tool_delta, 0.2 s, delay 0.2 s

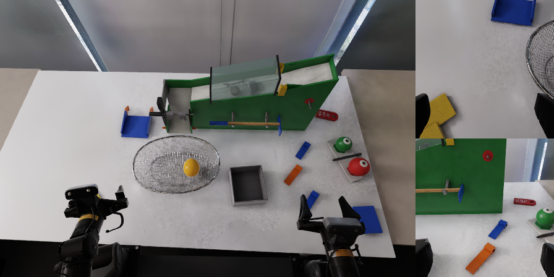R 301 689 158, 3 24 97, 100 2 -3, 100. L -334 730 194, -17 64 75, 98 6 17, 100. Camera 875, -2 89 46, 100 2 0

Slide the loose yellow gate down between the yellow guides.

L493465519513470478500
